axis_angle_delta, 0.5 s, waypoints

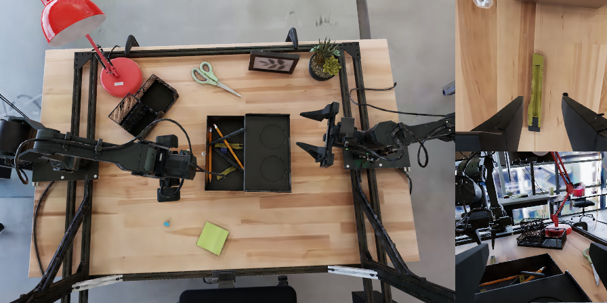R 32 -223 203, 24 97 4, 96 -24 -11, 80. L -49 140 75, 0 -15 -99, -100 -2 0, 28. Camera -155 -13 970, 17 -1 -98, -4 -100 0

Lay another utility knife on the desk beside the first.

right position: 0.0 0.0 0.0; rotation: -0.97 -0.14 0.20 0.1
left position: -0.2 -12.7 1.8; rotation: 0.03 0.14 0.99 22.7; gripper: 2.8
